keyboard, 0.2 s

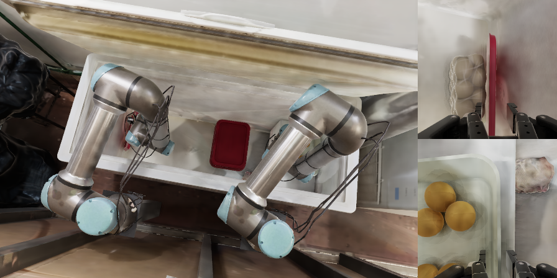R 401 1432 268, 19 98 -3, -97 20 16, 30. L -409 1492 410, -44 90 8, -88 -44 16, 37. Camera 1748, 0 98 21, 100 0 0

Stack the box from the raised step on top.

R> r1 x30
